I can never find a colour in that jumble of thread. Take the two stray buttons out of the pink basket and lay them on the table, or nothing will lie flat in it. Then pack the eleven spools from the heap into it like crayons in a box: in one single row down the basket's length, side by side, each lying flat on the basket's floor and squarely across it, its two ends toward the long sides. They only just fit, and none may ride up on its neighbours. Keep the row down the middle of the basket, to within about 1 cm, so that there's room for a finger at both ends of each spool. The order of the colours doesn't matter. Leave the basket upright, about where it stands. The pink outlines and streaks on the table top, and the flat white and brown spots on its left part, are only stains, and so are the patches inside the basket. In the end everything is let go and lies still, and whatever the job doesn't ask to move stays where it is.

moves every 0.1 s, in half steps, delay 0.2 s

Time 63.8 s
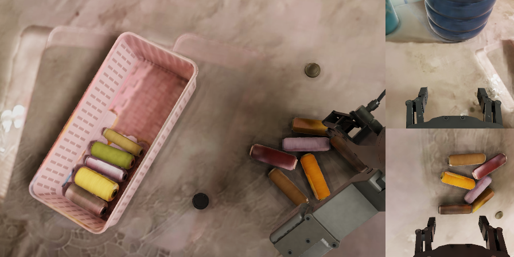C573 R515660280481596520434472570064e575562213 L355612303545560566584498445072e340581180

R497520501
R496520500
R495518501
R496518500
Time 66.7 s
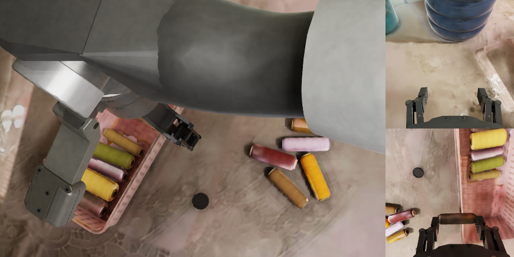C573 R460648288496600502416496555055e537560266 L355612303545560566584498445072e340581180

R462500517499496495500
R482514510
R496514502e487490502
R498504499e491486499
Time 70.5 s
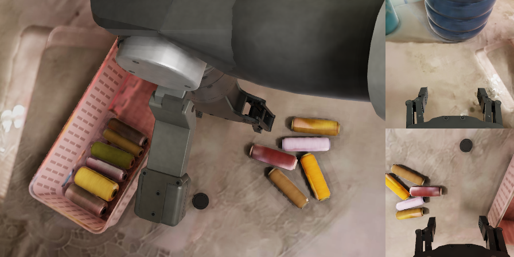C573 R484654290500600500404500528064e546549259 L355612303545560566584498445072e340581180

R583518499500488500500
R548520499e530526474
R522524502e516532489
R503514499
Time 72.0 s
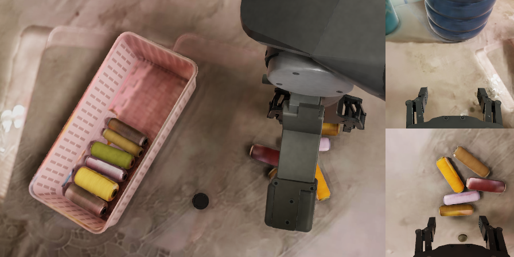C573 R505662290500600500402500518064e558554248 L355612303545560566584498445072e340581180

R501520498
R499520497
R500520496e502520501
R502518497e503520499
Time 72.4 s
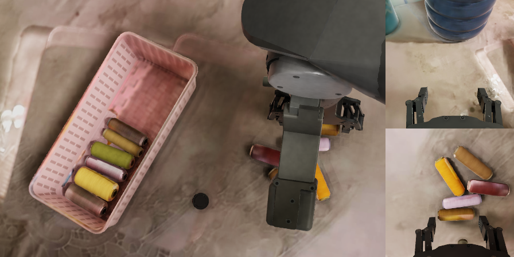C573 R505665290500600500401500517064e558556249 L355612303545560566584498445072e340581180

R501510498500500500485
R500504500500500500485
R498500499500500500490
R498500499500500500495
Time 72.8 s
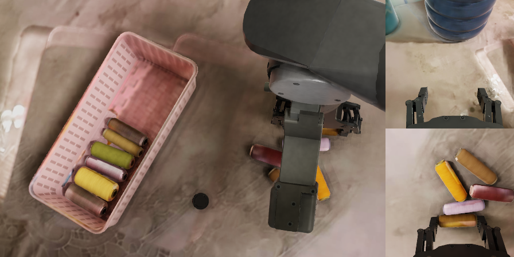C573 R505668290500600500401500516057e558559250 L355612303545560566584498445072e340581180

R500500500500500500495
R498500499500500500495
R500488500500500500505
R500474500
R491466504
R480466506
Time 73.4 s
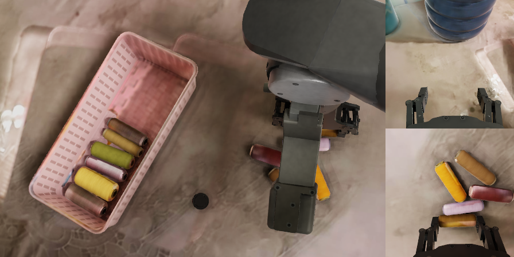C573 R505667289500600499401500517055e558558250 L355612303545560566584498445072e340581180

R448464508502508501500
R419462509503518499500
R392458512501518498500
R380454513500518500500
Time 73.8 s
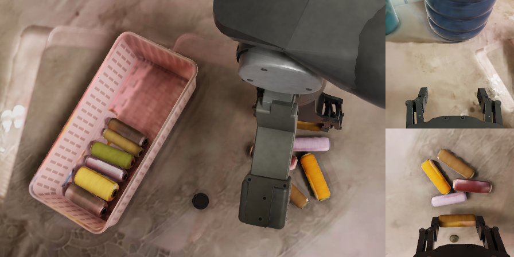C573 R498660290500600500403500523055e555555252 L355612303545560566584498445072e340581180

R375452517502520501500
R377452514502520501500
R380454513502520501500
R384456514500520500500
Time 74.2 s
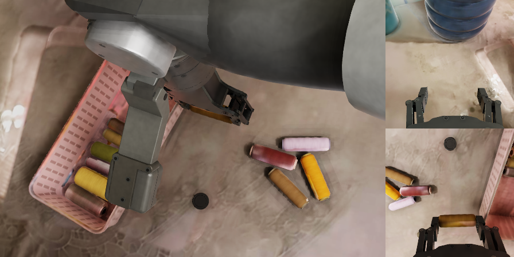C573 R474651292500600500407501538055e540554263 L355612303545560566584498445072e340581180

R408476509500516500500e418480527
R429496508502512501500e433482518
R470516510501506498500
R490528505
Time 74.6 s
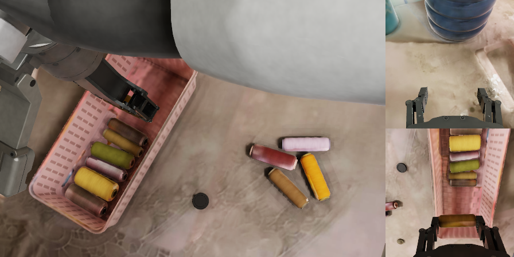C573 R452644294499600499413500549055e524552271 L355612303545560566584498445072e340581180

R500522500
R501508498e493492500
Re496490500
R503500502
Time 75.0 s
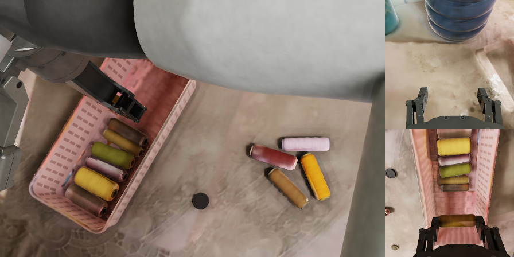C573 R449648294500600499414500551055e519553272 L355612303545560566584498445072e340581180

hold
hold
R502514501
R501526503
R502552501
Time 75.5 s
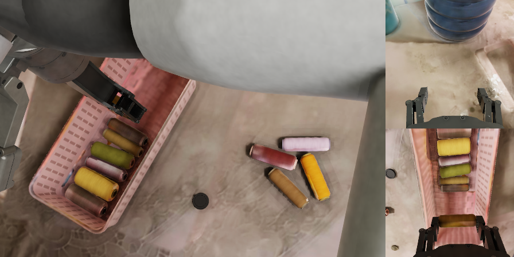C573 R449648295500600500414500551055e518553272 L355612303545560566584498445072e340581180

R503570502
R504568498
R502554497
R499540497
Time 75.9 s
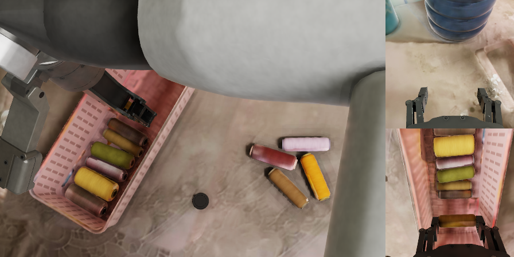C573 R449659295500600500414500551055e517557273 L355612303545560566584498445072e340581180

R499532495
R495520490
R494510487e503520499
R494504491502500501514e505518499
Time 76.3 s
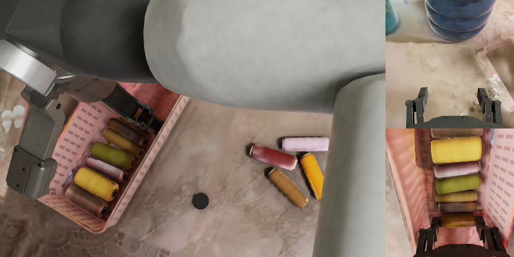C573 R449666295500600500414500551055e516562273 L355612303545560566584498445072e340581180

R494502494499500502505
hold
hold
hold
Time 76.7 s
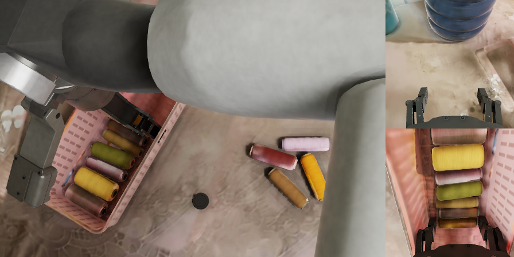C573 R449667293500600500414500551061e516564273 L355612303545560566584498445072e340581180

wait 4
R500486500
R502472501
R502436504
R502410504
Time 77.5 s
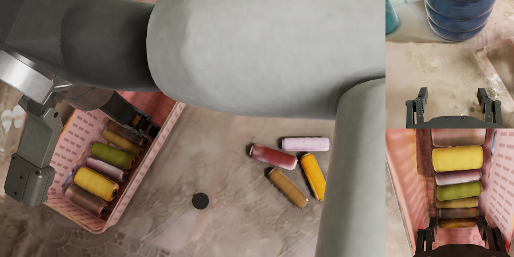C573 R448666293500600499414501551060e516563273 L355612303545560566584498445072e340581180

R516416505503498499500
R533434499503496499500
R572474490502486501500
R600504486502476501500
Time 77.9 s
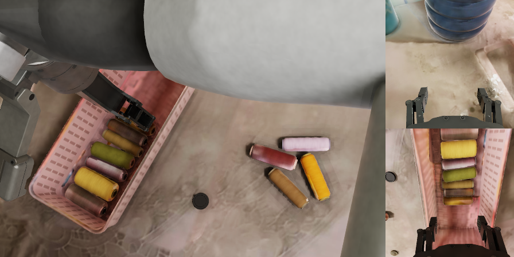C573 R451651293501600499413501550060e521555271 L355612303545560566584498445072e340581180

R626526481499476497506e590476456
R631530477501474498506e591478447
R638530477501474498500
R636530473498476499500
